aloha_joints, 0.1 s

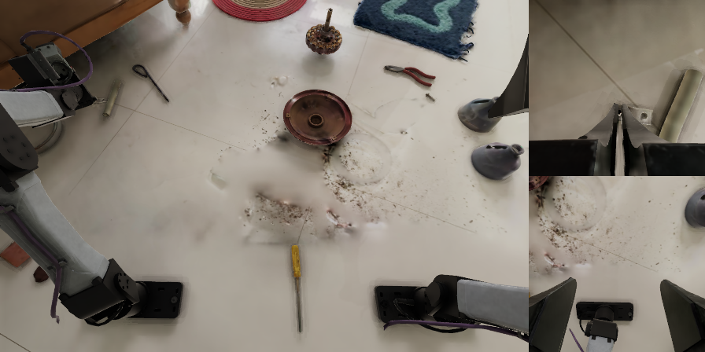R joints -11 86 110 -87 -6 -10, 276 -353 306, 47 1 -88, 1 -100 -1, 87. L joints 26 132 88 16 1 0, 547 580 36, 79 38 -49, 44 -90 1, 3. Camera 42 23 580, 40 2 -91, 2 -100 -1
[0.462, 2.306, 1.530, 0.271, 0.010, -0.005, 0.03, -0.199, 1.493, 1.914, -1.513, -0.105, -0.179, 1.00]

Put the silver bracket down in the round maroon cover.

[0.459, 2.210, 1.559, 0.107, 0.006, -0.003, 0.00, -0.199, 1.493, 1.914, -1.513, -0.105, -0.179, 1.00]
